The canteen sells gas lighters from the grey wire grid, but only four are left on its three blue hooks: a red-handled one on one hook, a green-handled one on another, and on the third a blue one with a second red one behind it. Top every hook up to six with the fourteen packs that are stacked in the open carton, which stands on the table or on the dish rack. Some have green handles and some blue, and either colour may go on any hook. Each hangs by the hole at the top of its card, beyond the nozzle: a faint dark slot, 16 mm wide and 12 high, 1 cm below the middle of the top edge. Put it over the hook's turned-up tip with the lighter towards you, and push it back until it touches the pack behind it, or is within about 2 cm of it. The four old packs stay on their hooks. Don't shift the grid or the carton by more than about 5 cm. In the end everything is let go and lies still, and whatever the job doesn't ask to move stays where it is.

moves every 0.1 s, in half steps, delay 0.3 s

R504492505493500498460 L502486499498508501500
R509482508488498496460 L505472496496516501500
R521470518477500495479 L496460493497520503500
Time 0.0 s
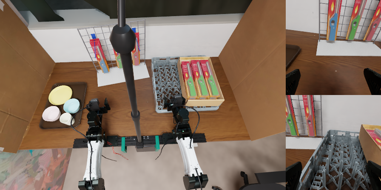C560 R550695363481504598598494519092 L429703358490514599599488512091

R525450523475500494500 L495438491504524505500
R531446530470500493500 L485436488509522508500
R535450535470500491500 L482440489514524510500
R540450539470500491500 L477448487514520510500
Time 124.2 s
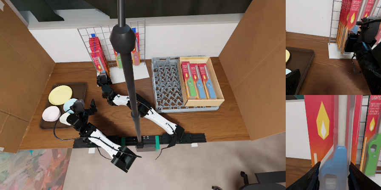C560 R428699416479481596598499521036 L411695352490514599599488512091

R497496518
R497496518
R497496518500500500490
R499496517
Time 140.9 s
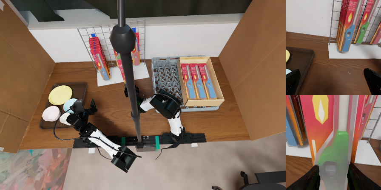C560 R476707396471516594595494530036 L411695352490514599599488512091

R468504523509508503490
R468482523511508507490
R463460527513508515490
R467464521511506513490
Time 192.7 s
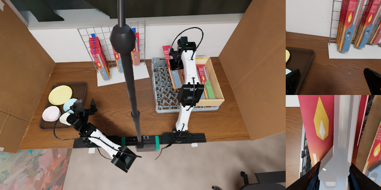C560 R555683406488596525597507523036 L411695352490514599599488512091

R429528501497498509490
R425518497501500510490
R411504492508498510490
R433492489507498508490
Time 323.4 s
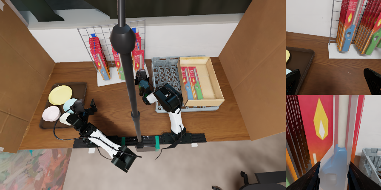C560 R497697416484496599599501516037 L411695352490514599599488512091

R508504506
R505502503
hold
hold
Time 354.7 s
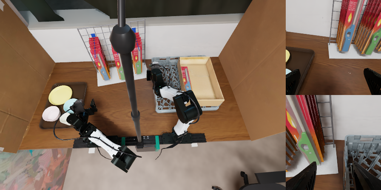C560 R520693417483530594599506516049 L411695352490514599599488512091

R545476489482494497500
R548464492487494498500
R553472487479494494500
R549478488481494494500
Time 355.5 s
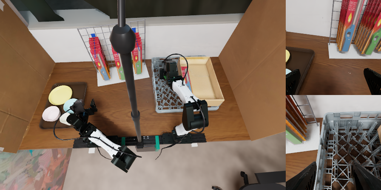C560 R541691410487560579599507511049 L411695352490514599599488512091

R554520492466492494500
R546518499475494494500
R551506500477494495500
R556504492473494494500
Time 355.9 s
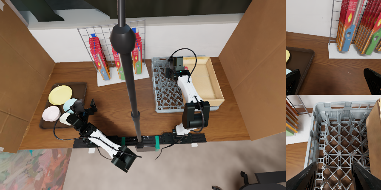C560 R551690407490572568599506508049 L411695352490514599599488512091

R558504496475494496500
R564506496475494496500
R566510491469494496500
R559510495473494496500
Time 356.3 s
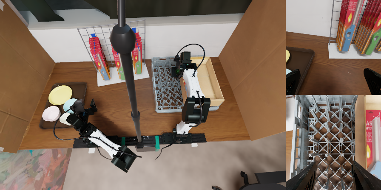C560 R562690404493583555600505504049 L411695352490514599599488512091

R563512494475496494500
R564514489473496494500
R565516491475496494500
R559518493475496496500
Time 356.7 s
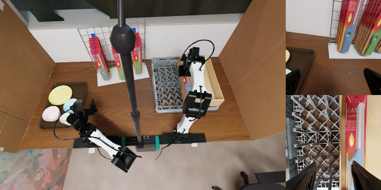C560 R573690401496592540600504501049 L411695352490514599599488512091

R550520492476496497500
R543518496480496498500
R537518498482496497500
R531518498485496499500
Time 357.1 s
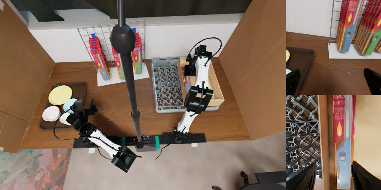C560 R582690398497597526600504499049 L411695352490514599599488512091

R521518499489496499500
R518520498489496499500
R518520496488496502500
R520520496486498503500
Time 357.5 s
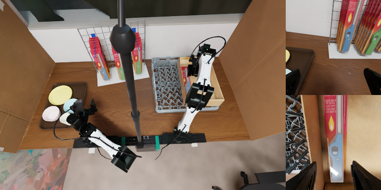C560 R588690396497598518600503498049 L411695352490514599599488512091

R522522495486498503500
R518522496487498504500
R514520497491498503500
R509518501494496502500
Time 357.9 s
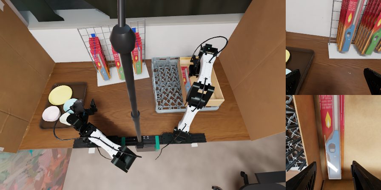C560 R590691395496599513600504497049 L411695352490514599599488512091

R505516503496496501500
R504516501494496502500
R504518501494496502500
R505518503496496499500
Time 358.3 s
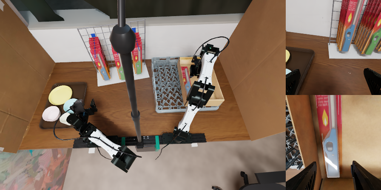C560 R591691395496599511600505496049 L411695352490514599599488512091

R504516501
R502512499
R502510499
R500508500
R499504498
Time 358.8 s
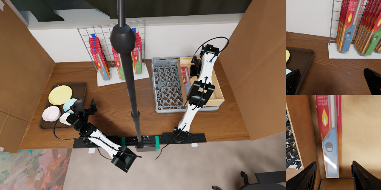C560 R592692395495599510600505497049 L411695352490514599599488512091

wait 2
R490524501493496504500
R478546503485492507500
R480572503484492508500
R484588501485494505500
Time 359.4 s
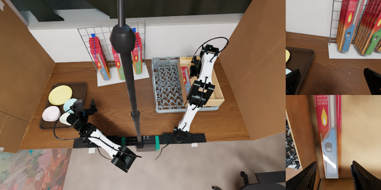C560 R592693395496600509600505497049 L411695352490514599599488512091

R485578499489496504500
R487564498492496503500
R490554501
R490534501
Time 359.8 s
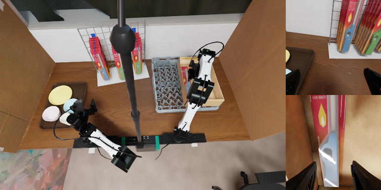C560 R591704395493600502600507499049 L411695352490514599599488512091

R489516497
R489506499
R490504501
R490504501
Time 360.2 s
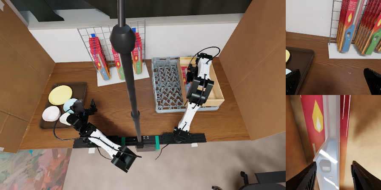C560 R591712395492600500600508499049 L411695352490514599599488512091

R490504501
R489504499
R494502500
R497490499506500498500
R499478498513502496500
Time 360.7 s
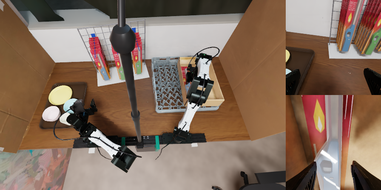C560 R590713395492600499600508500049 L411695352490514599599488512091

R497484499511502496500
R496482499511504496500
R497488503508504497500
R497496499
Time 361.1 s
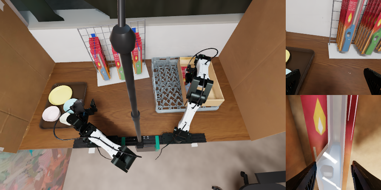C560 R590715395492600500600508500049 L411695352490514599599488512091

R500492500
R499494498500504500500
R500494500
R501500502498502501500
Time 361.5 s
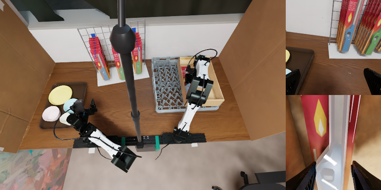C560 R589716395493600502600507501049 L411695352490514599599488512091

R500504500
R501510502496502501500
R501506502
R501504502498502501493
R501498502500502500493
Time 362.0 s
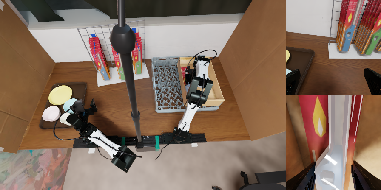C560 R589717395492600501600508501049 L411695352490514599599488512091

hold
hold
hold
hold
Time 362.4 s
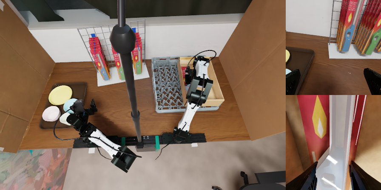C560 R589718395492600500600508501043 L411695352490514599599488512091

R501498504500502500460
R503498503500502500460
R503498503500502500464
R503498503500502500464
R503498503502502499464
